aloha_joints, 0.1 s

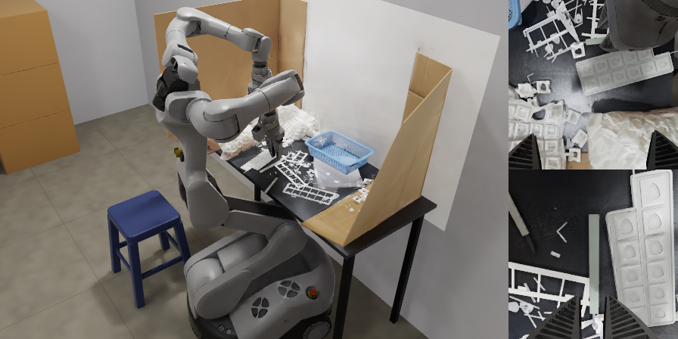R joints 17 12 -119 -82 -6 16 56, 149 198 41, 19 8 -98, -38 93 0, 26. L joints -65 76 153 -130 -27 62 -67, 128 344 175, 0 0 -100, -95 -31 0, 119. Base. Camera -574 -1497 1226, 28 78 -56, 94 -34 0
[-1.136, 1.332, 2.663, -2.277, -0.475, 1.091, -1.163, 0.99, 0.295, 0.210, -2.076, -1.431, -0.110, 0.271, 0.969, 0.22, 0.000, 0.000, 0.000]

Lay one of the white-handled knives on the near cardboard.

[-1.136, 1.332, 2.663, -2.277, -0.475, 1.091, -1.163, 0.99, 0.219, 0.199, -2.063, -1.409, -0.183, 0.271, 0.986, 0.21, 0.000, 0.000, 0.000]
